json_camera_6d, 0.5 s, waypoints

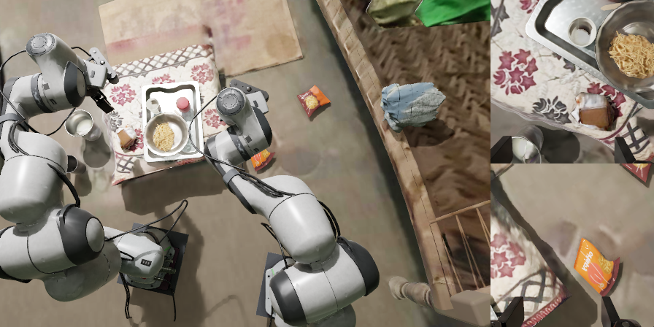R -7 -142 1145, 9 2 100, 91 40 -9, 68. L -475 -214 1131, 3 20 98, 60 78 -18, 88. Camera 1461, 0 -21 -98
{"right": {"position": [-0.007, -0.142, 1.145], "rotation": [0.397, -0.918, -0.020, 0.914, 0.397, -0.086], "gripper": 0.068}, "left": {"position": [-0.475, -0.214, 1.131], "rotation": [0.799, -0.593, 0.098, 0.601, 0.780, -0.175], "gripper": 0.088}}

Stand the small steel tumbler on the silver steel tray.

{"right": {"position": [-0.007, -0.141, 1.145], "rotation": [0.397, -0.918, -0.019, 0.914, 0.397, -0.086], "gripper": 0.068}, "left": {"position": [-0.478, -0.205, 1.134], "rotation": [0.812, -0.572, 0.119, 0.584, 0.794, -0.169], "gripper": 0.088}}
